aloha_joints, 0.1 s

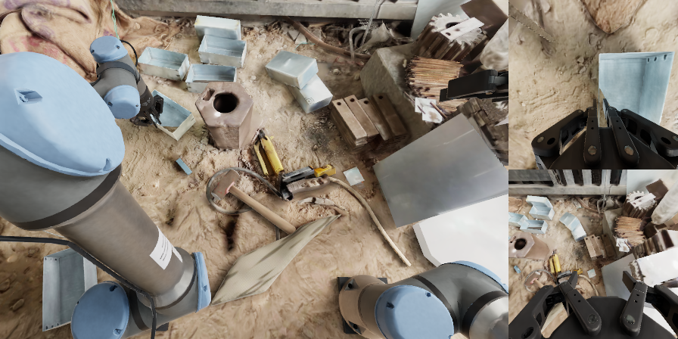R joints -73 -53 -113 -75 82 15, 372 -365 429, 49 1 -87, 0 -100 -1, 87. L joints -70 -112 -110 -48 91 -37, 567 370 49, 1 1 -100, 83 -56 0, 15. Camera 85 9 754, 40 0 -92, 1 -100 0
[-1.227, -1.958, -1.912, -0.831, 1.583, -0.642, 0.17, -1.266, -0.923, -1.978, -1.314, 1.433, 0.254, 1.00]

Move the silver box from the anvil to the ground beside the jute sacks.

[-1.227, -1.958, -1.912, -0.831, 1.583, -0.642, 0.41, -1.266, -0.923, -1.978, -1.314, 1.433, 0.254, 1.00]
